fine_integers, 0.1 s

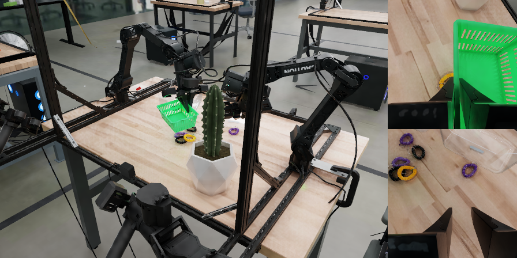R -22 -220 155, 35 45 -82, 80 -60 1, 24. L -55 -10 139, -30 -45 -84, -90 42 10, 4. Camera -941 -711 695, 69 53 -50, 61 -80 0
-2185,-22002,15492,-24760,-12513,-7837,2357,-5522,-1000,13897,14284,-21723,2938,417

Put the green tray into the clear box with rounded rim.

-2172,-22009,15496,-24764,-12504,-7857,2390,6148,-4917,16003,17816,-19507,4620,0
